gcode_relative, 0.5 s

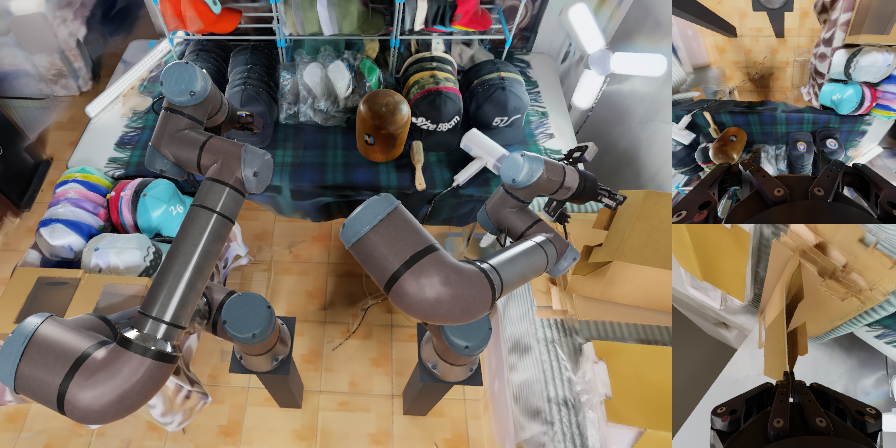R 276 -594 358, 10 -90 -42, 87 28 -41, 3. L 381 303 438, 49 -1 -87, 1 100 -1, 88. Camera -346 7 1198, 53 5 -85, 5 -100 -2

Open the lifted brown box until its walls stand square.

T1 G91 G1 X-0.7 Y4.6 Z8.9 A-1.2 B-15.8 C-1.1 S0.5
